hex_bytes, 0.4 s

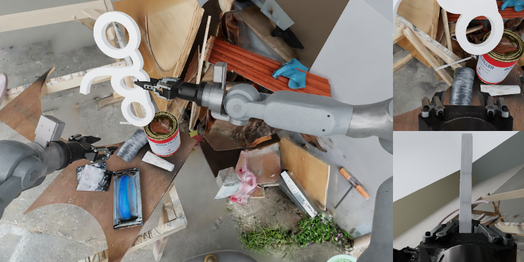R -161 542 459, -96 4 27, 25 50 83, 20. L -266 661 323, 28 79 54, 89 0 -46, 63. Camera 798, 0 87 49, 100 0 0

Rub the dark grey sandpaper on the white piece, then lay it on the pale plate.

9288F27347C8886282FFF72B832B7473B7978F95C8
